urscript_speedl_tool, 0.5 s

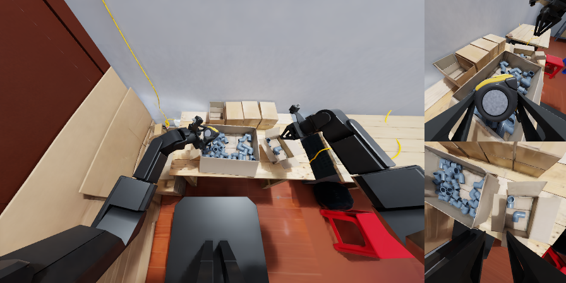R 341 471 296, -31 94 15, 91 26 32, 36. L -16 477 317, 78 42 46, 52 -4 -86, 67. Base. Camera 670, 0 87 50, 100 0 0

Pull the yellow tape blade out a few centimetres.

speedl(in_tool([0.077, -0.187, 0.007, 0.51, 0.11, 0.09]), a=5) # right
rq_move(178) # right
speedl(in_tool([0.000, 0.000, 0.000, 0.00, 0.00, 0.00]), a=5) # left
rq_move(141) # left
set_base([0.000, 0.000, -0.002])
